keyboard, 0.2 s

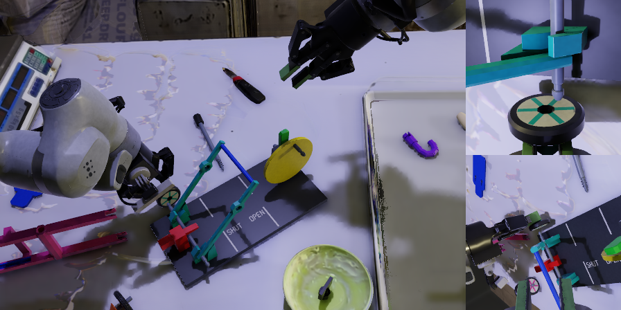R 52 567 627, -71 70 -3, 71 71 -1, 23. L -222 799 562, 25 96 12, -81 27 -52, 18. Camera 846, -7 78 63, 100 9 0

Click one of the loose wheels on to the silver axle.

L> x18
